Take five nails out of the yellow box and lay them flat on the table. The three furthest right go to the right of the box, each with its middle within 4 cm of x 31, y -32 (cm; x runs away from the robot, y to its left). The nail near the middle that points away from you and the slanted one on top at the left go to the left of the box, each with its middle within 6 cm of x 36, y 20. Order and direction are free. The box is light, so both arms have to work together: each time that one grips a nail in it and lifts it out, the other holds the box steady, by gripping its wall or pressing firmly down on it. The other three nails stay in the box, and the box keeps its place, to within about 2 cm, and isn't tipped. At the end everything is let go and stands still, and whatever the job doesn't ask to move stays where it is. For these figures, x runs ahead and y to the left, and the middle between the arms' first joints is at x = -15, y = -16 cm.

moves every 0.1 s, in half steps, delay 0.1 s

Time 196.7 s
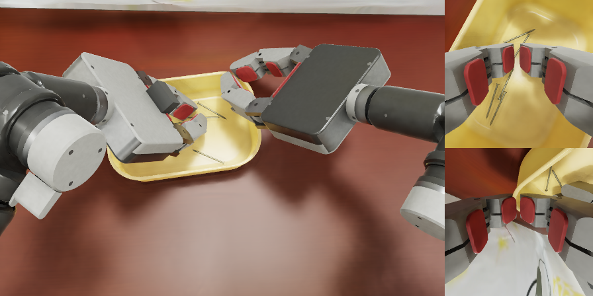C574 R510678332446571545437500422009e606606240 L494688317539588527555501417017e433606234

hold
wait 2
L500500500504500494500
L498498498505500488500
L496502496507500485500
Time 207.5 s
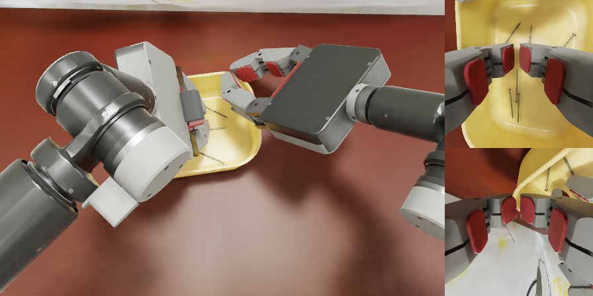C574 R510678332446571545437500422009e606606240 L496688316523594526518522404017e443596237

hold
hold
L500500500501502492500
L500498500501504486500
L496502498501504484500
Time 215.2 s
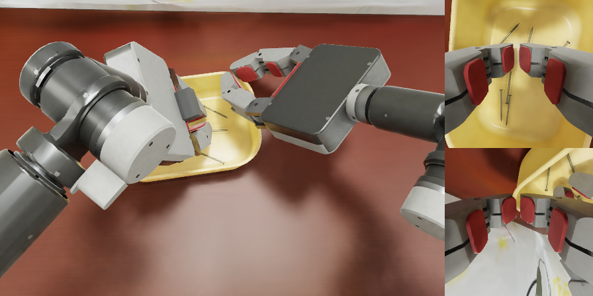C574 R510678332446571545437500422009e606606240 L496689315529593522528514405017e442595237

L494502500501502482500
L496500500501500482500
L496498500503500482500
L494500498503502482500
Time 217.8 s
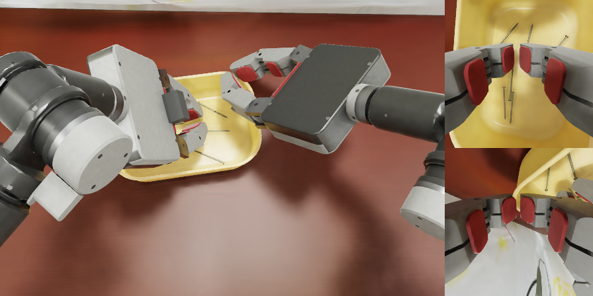C574 R510678332446571545437500422009e606606240 L495687315533591524523517404017e436600236

L506500502505508512500
L504500504505508512500
L504500504505508512500
L506500504505508512500
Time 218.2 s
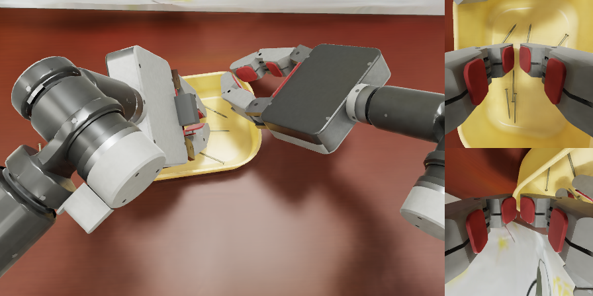C574 R510678332446571545437500422009e606606240 L496687315527593526516522404017e439599236

L506500502503508512500
L506498502503508512500
L506498504505508512500
L504500504505508508500
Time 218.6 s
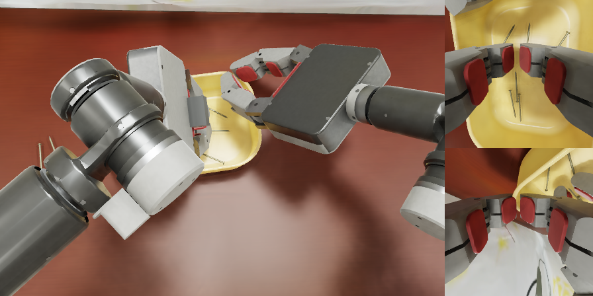C574 R510678332446571545437500422009e606606240 L497687315520594527509525404017e445596237

L504500502502506506500
hold
hold
hold
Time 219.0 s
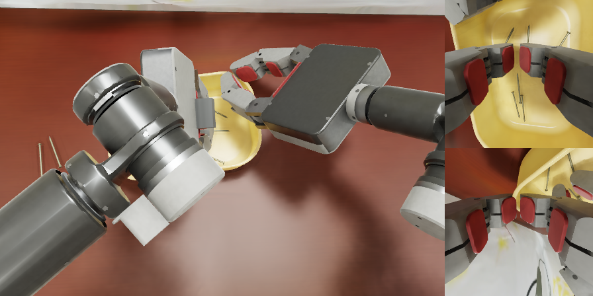C574 R510678332446571545437500422009e606606240 L498687315517595528504527404017e447594236

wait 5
L500502500
L502502500
L502502500
L500504500
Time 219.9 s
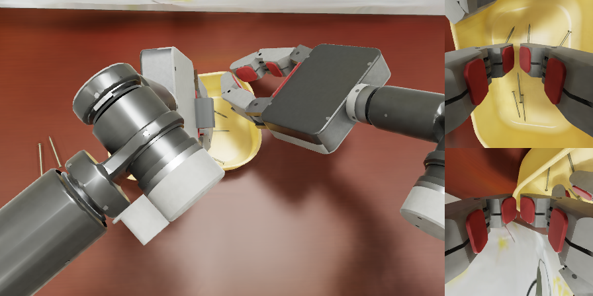C574 R510678332446571545437500422009e606606240 L498688315517595528504527404017e448594236

L500504500
L500504500
L500506500
L500506498
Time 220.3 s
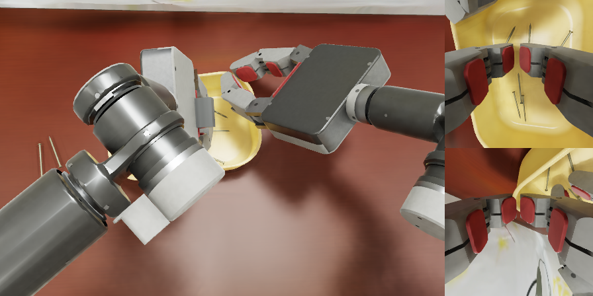C574 R510678332446571545437500422009e606606240 L498688316517594528504528404017e448594236

L500504498
hold
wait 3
L500502500500500496500
L498500500499502492500
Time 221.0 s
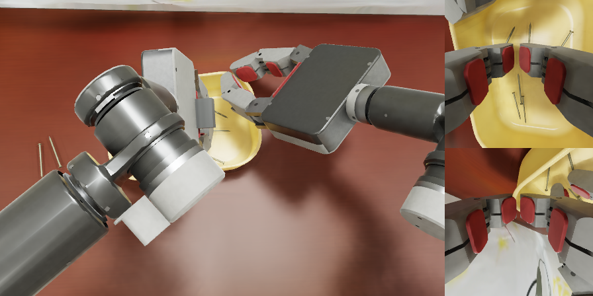C574 R510678332446571545437500422009e606606240 L498688316517594528504528404017e448595236

L496500498499502492500
L496500500499502492500
L496502500499502492500
L496500500499502492500
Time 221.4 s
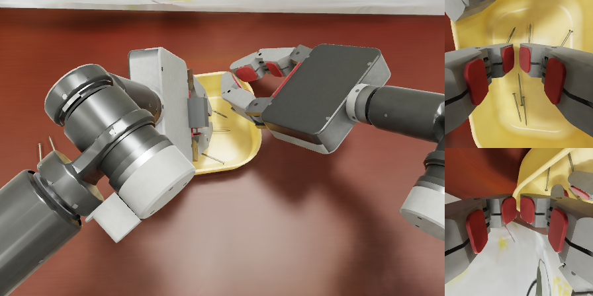C574 R510678332446571545437500422009e606606240 L497688316524593528504528404017e442598236

L496500500499502492500
L498500500499502492500
hold
hold
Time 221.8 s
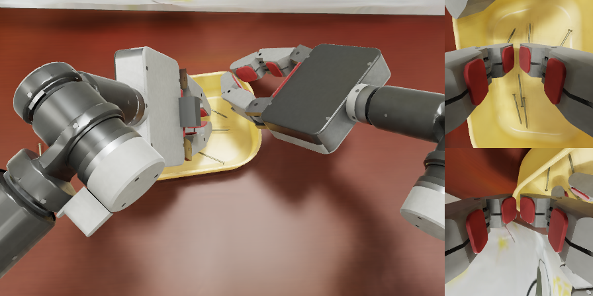C574 R510678332446571545437500422009e606606240 L497688316530592527504527404017e438600236

hold
hold
L498500500498498494500
L496500500495494490500
L494500500495492488500
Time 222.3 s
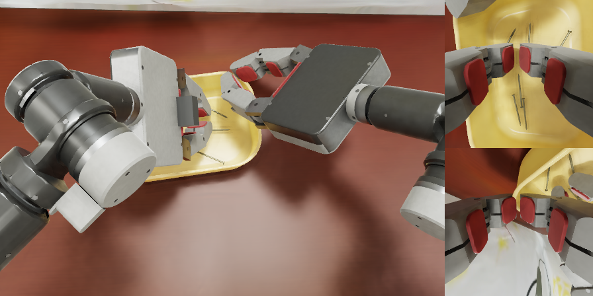C574 R510678332446571545437500422009e606606240 L497688316532591526506526404017e437601236

L496498502497494488500
L496500502497488492500
L494500502496480496500
L496502500496480498500
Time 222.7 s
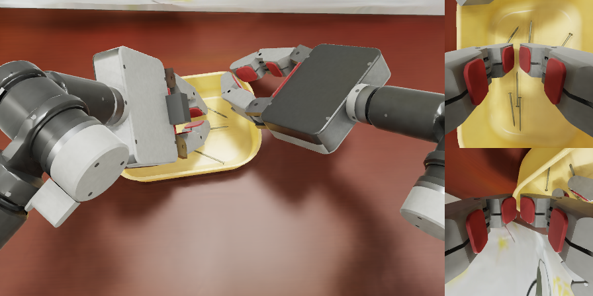C574 R510678332446571545437500422009e606606240 L496688316536589526516522404017e434603235

L496502500498480498500
L496500500498480496500
L496502500496482496500
L496502500496480496500
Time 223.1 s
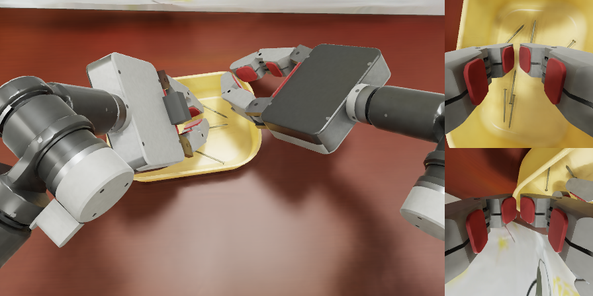C574 R510678332446571545437500422009e606606240 L495688316534589530532519407017e433607233

L496500500498480496500
L496500500498480498500
L498500500498488498500
hold
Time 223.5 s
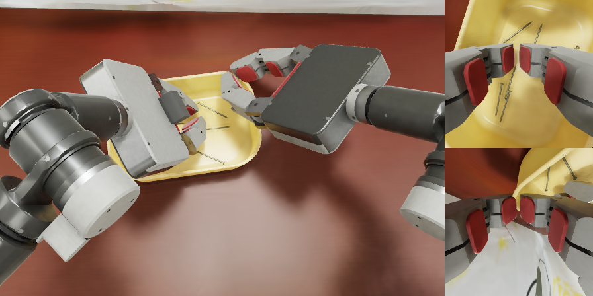C574 R510678332446571545437500422009e606606240 L493689317531590532546516413017e433609232

hold
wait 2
L500496500500502498500
L500492500498502496500
L500490500494500494500
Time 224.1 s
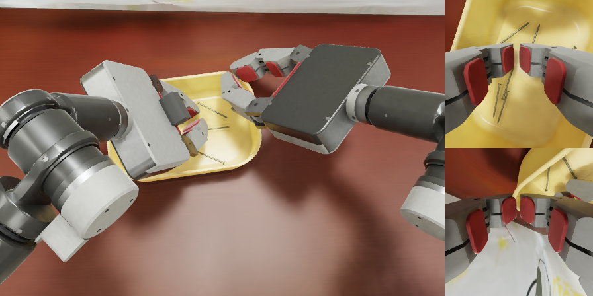C574 R510678332446571545437500422009e606606240 L494688316532589531545515412017e433609232

L502488500494500494500
L510492497494498494500
L518498493493496492500
L521498492493496490500
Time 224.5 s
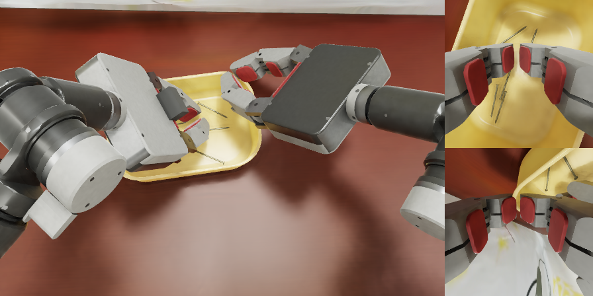C574 R510678332446571545437500422009e606606240 L495687315536589527546508412017e434606234

L519500491493496492500
L518500493494498494500
L516502495496498494500
L508500497
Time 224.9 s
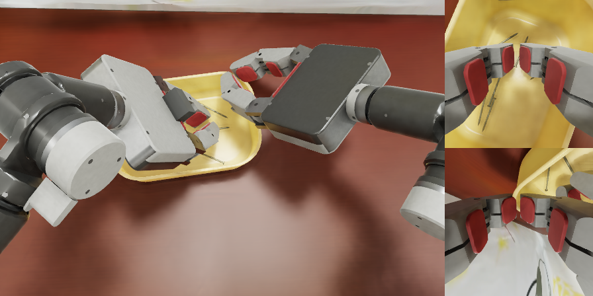C574 R510678332446571545437500422009e606606240 L499687314540589524549501413017e435604234

hold
hold
hold
L500502502
L500504502
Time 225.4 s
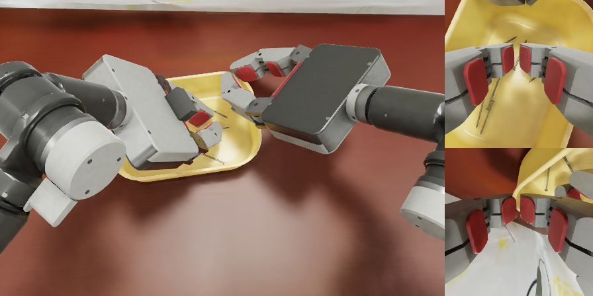C574 R510678332446571545437500422009e606606240 L500687314541588524549501413017e435605234

hold
L500502500
L500504500
hold
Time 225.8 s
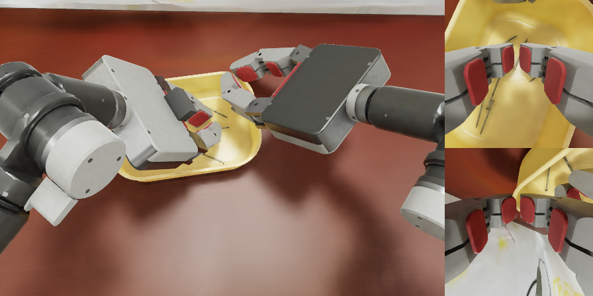C574 R510678332446571545437500422009e606606240 L500687314541588524549501413017e435605234

L500504500
L500506500
hold
L500502500
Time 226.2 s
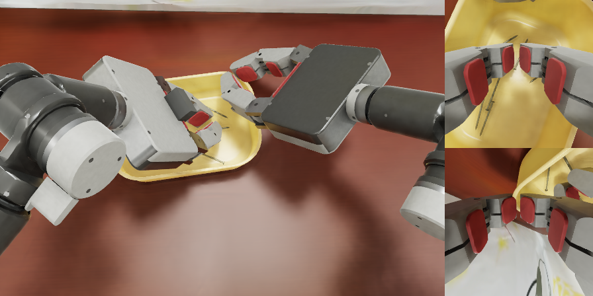C574 R510678332446571545437500422009e606606240 L500688314541588524549501413017e435605234

L502504500
L502506500
L500506500
hold
